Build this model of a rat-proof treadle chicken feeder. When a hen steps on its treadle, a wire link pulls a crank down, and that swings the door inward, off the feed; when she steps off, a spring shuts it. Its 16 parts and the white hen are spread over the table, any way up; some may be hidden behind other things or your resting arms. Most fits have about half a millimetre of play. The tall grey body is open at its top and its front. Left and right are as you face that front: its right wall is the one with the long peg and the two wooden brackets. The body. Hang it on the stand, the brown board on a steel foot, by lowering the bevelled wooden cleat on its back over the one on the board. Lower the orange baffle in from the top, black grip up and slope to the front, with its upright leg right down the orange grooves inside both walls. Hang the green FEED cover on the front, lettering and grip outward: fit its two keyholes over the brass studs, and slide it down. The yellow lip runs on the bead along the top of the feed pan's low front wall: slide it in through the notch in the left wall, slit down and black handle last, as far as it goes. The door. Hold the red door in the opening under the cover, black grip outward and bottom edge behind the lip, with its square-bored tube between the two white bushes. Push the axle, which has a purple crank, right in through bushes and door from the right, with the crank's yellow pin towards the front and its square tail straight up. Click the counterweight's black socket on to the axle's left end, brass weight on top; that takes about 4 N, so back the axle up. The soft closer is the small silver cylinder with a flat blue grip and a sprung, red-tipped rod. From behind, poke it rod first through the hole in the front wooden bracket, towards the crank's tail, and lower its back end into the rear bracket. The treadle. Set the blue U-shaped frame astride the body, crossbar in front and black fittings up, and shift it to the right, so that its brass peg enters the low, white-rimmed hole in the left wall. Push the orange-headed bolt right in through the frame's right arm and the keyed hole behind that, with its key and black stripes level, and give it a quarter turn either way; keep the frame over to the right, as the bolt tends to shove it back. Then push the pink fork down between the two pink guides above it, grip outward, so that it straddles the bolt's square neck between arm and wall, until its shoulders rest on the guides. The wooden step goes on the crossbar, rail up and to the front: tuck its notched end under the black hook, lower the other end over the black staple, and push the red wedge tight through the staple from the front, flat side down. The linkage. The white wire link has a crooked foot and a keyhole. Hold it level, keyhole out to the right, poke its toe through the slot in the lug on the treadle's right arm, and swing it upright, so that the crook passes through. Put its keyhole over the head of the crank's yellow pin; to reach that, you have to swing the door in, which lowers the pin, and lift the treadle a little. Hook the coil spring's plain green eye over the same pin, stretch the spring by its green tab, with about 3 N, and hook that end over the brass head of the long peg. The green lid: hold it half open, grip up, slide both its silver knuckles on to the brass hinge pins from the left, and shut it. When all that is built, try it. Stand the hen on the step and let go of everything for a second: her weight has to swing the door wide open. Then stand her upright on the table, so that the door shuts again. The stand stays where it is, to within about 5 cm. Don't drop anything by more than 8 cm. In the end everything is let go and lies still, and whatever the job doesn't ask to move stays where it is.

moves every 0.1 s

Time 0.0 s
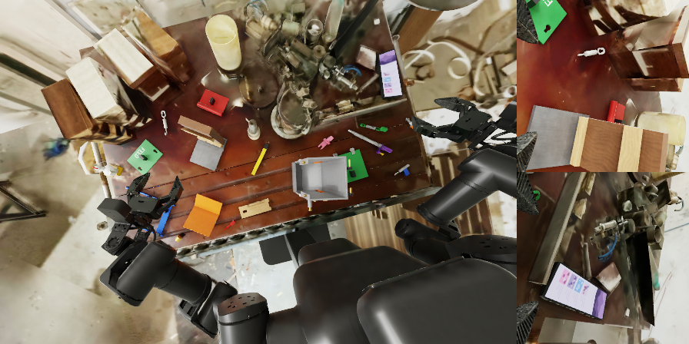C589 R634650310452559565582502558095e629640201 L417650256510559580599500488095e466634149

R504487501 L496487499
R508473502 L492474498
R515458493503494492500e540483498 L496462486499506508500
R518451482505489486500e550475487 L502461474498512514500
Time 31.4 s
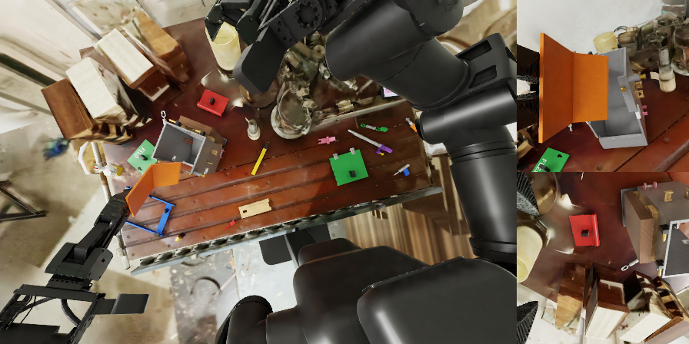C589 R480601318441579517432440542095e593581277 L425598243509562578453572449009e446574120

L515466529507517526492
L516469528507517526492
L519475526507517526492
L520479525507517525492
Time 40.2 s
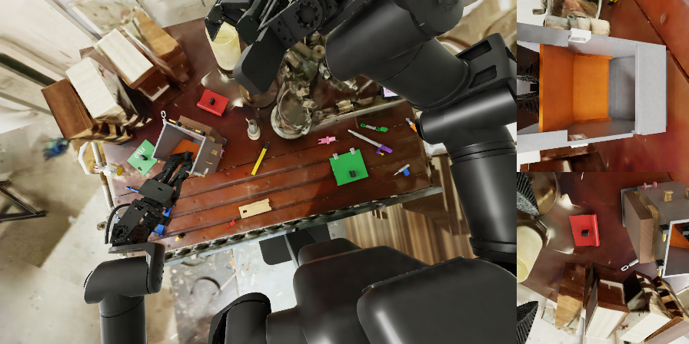C589 R480601318441579517432440542095e593581277 L444634268532550581407500537010e437589132

L500501500500500500508
L500501500500500500506
L499498501
L499498501
L499498501
L499498501
L500498501
L500498501
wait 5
L497495494
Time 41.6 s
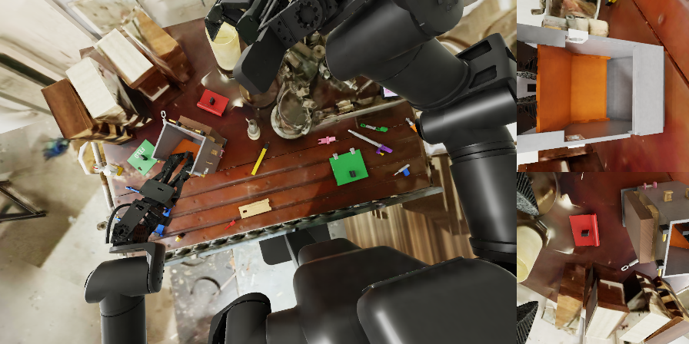C589 R480601318441579517432440542095e593581277 L444634267532550580407500537016e438589131

L494491487
L491487480
L489484475
L488483473
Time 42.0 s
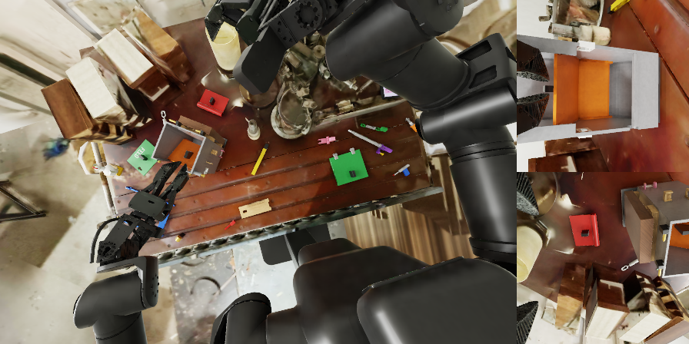C589 R480601318441579517432440542095e593581277 L440628259533550580407500538016e443589126

L487484473
L490487479
L492491484
L496496492
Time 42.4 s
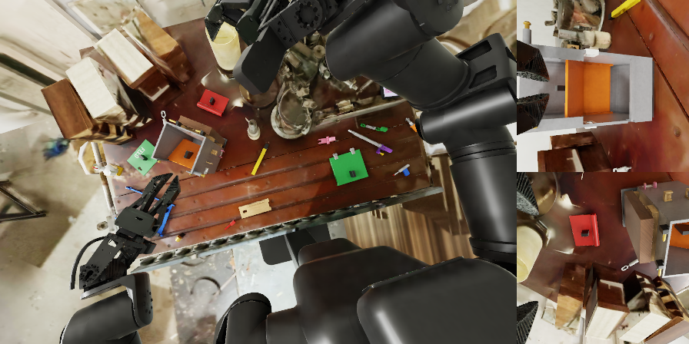C589 R480601318441579517432440542095e593581277 L437624251532550580407500537016e448588120

L498499497
hold
hold
L490507503496494500539
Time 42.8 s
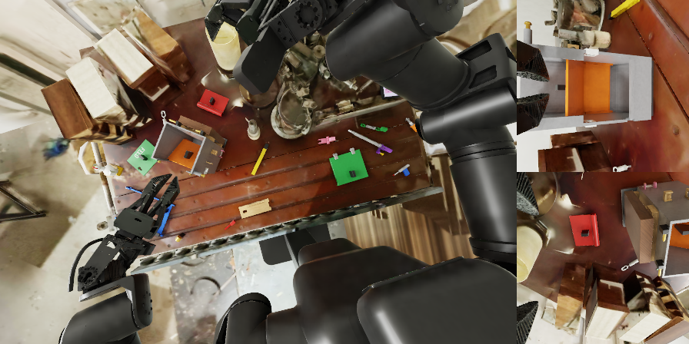C589 R480601318441579517432440542095e593581277 L436624251531551581406501535020e448588121

L480513507492487499539
L471517511489482498530
L464519514488479497513
L461518515488479498500
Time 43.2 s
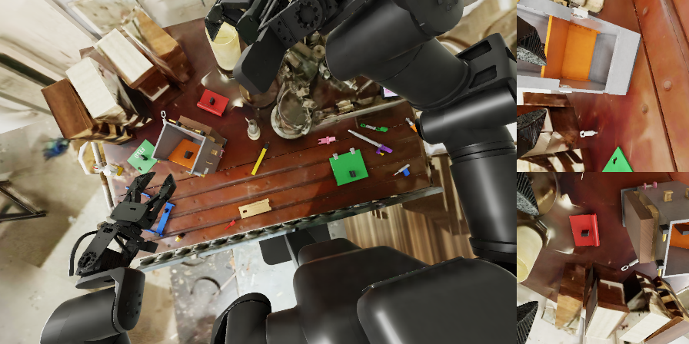C589 R480601318441579517432440542095e593581277 L422633255511563577401508507054e441586127

L462518514489481498500
L464518513489482498500
L464520512489482497500
L463521513488481497500
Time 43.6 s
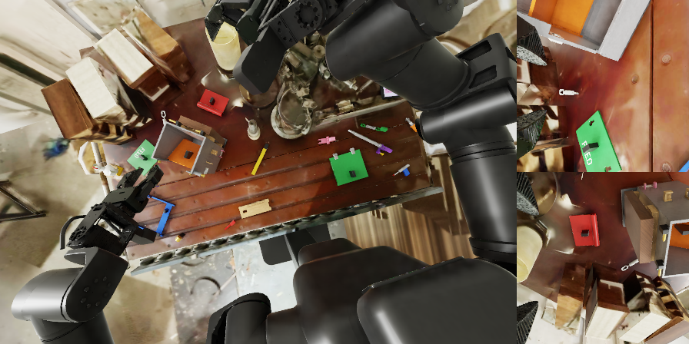C589 R480601318441579517432440542095e593581277 L407641260493575566403511478055e431583141

L461523512487479497500
L461525512486478497500
L460527511486477497500
L465528507485476498500
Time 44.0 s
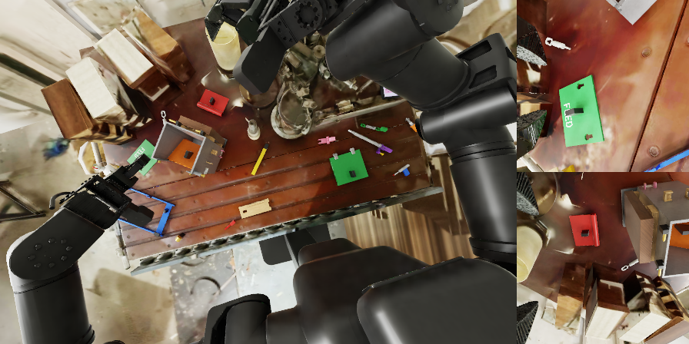C589 R480601318441579517432440542095e593581277 L391650264478586546417508445055e422576158

L470528503484475498500
L481521500487481498500
L489515497490486498500
L495508497494493499500
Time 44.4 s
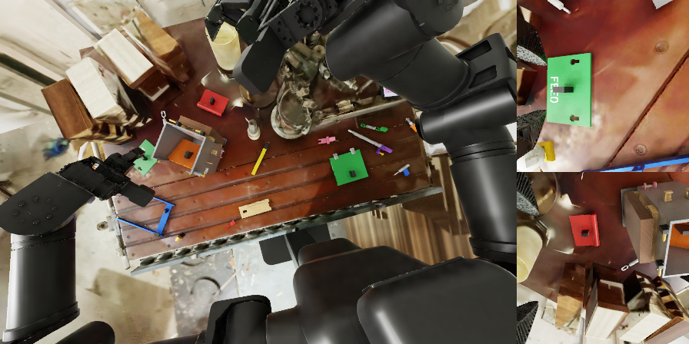C589 R480601318441579517432440542095e593581277 L384657264473593525433501425055e420571173

L498503499
L500502498
L501502498
L501501498
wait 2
L498510501500500500482
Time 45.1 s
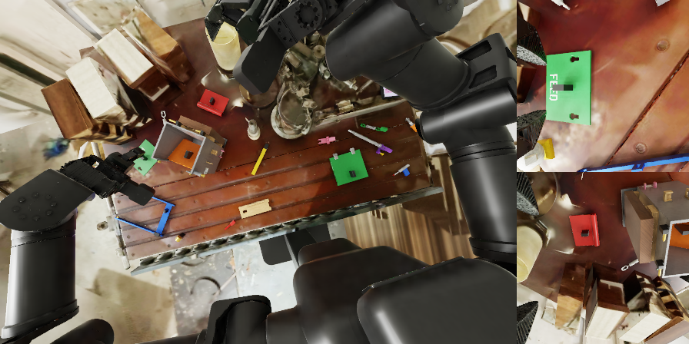C589 R480601318441579517432440542095e593581277 L384658265472593524434500425053e420570175

L496519503501500500482
L494524503500500501486
L494525503500500501494
L494523503
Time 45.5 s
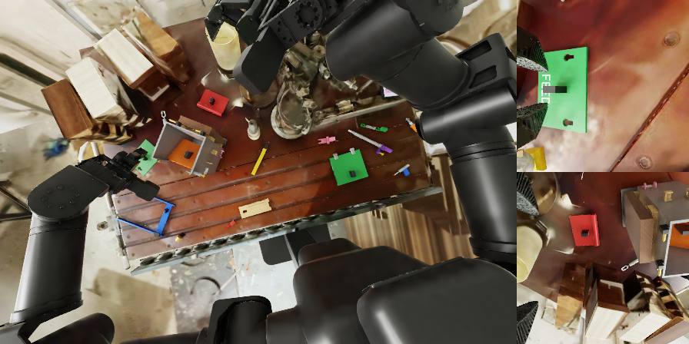C589 R480601318441579517432440542095e593581277 L381666267472592526434501425038e420571178

L494522502
L495517502
L495515502
L496511501
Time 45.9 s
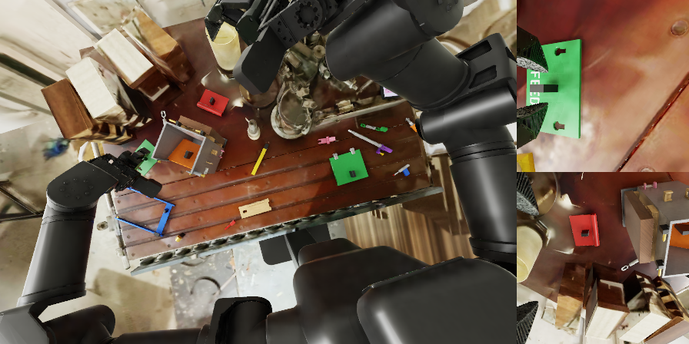C589 R480601318441579517432440542095e593581277 L380673268472592526434501425038e420571182

L497508501
L499504500
hold
hold
hold
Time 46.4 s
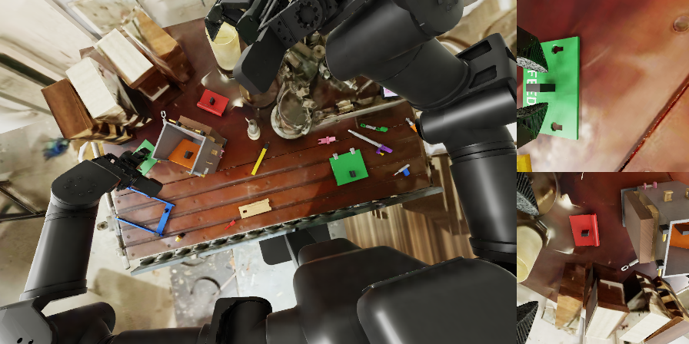C589 R480601318441579517432440542095e593581277 L379674268471592526434500425038e420572183

L499501500500500500463
L499501500500500500463
L499500500500500500473
L500500500500500500492
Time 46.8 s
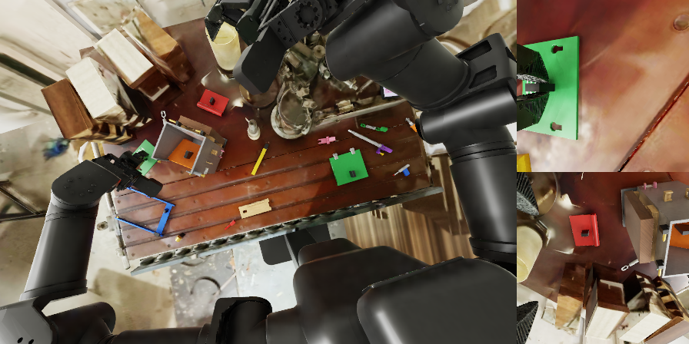C589 R480601318441579517432440542095e593581277 L379674268471592525434500425010e420571183

L500500500500500500491
L500500500500500500491
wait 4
L500490500
L500481500
L507475499502494494491
L515474495504488487491
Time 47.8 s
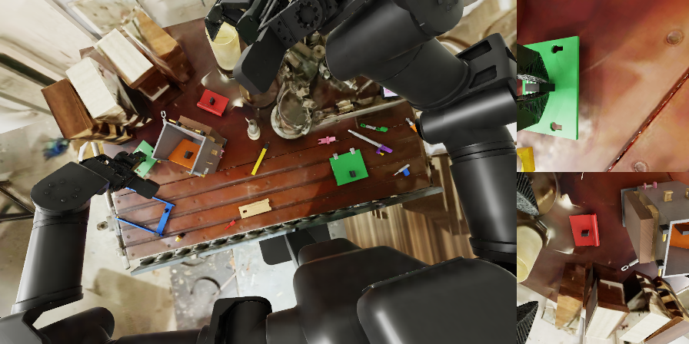C589 R480601318441579517432440542095e593581277 L382668266476594524439505421010e420571180

L519476490506484481491
L522478488507482478491
L521478487506481478491
L522476487506481478491
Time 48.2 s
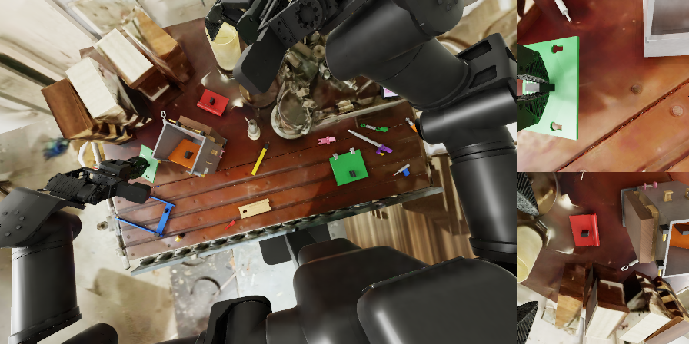C589 R480601318441579517432440542095e593581277 L392660260500596528467527409010e420573169

L524474489506481478491
L524473489506481477491
L525472491506481477491
L524472490506480478491
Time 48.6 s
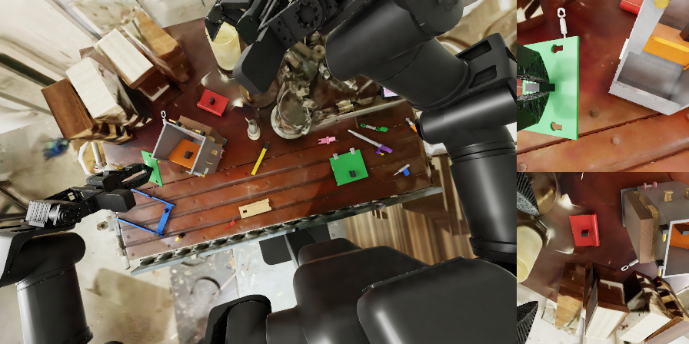C589 R480601318441579517432440542095e593581277 L402650255522589539506539408010e423577156

L527473491507481478491
L527473492507481478491
L527474493506481477491
L528474495506482477491
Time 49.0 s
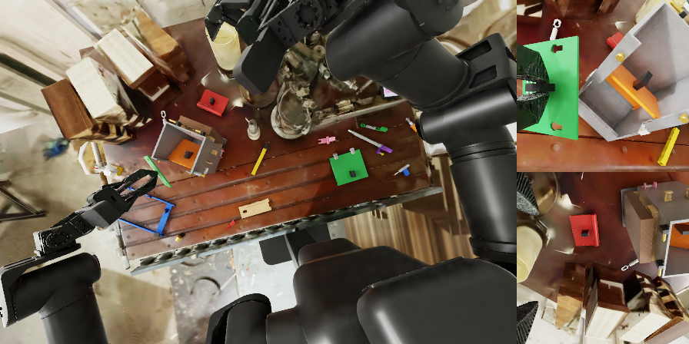C589 R480601318441579517432440542095e593581277 L414640251536575555545538419010e430583141

L528476495506482478491e523521468
L527476497506481478491e526522469
L529477500507481477491
L529479500507481478491
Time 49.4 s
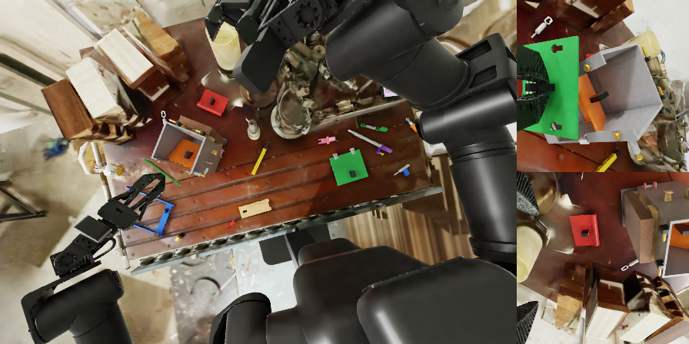C589 R480601318441579517432440542095e593581277 L425632250540557572576523439010e441590128

L529480500506481478491
L529481501506482478491
L524485502505486482491
L519490502504490487491
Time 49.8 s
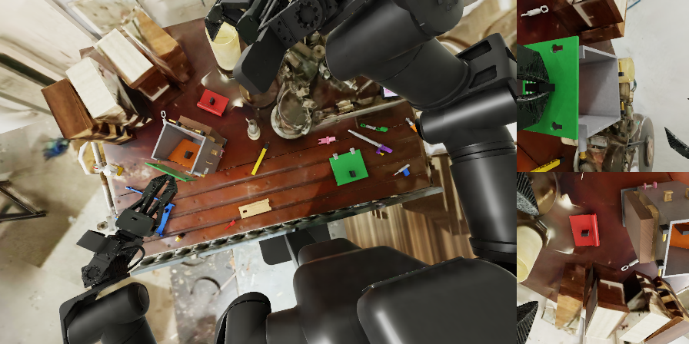C589 R480601318441579517432440542095e593581277 L435626251535540585592503460010e452595120

L510494502502495494491
L504498501
L500498501e502505501
L499498501e502505501
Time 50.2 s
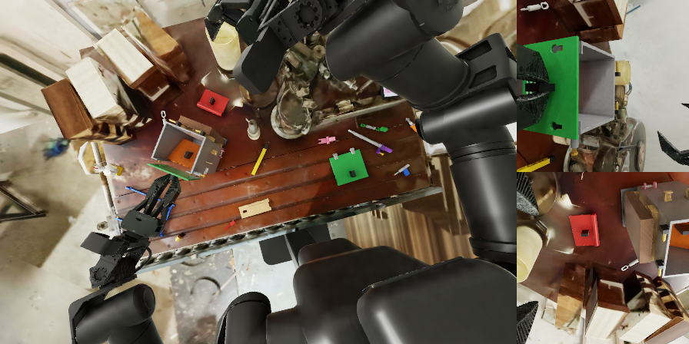C589 R480601318441579517432440542095e593581277 L437626251534538586593500463010e454597119

L500497501
L500498501
hold
L500498501
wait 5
L500499501
L501499502
L501499502
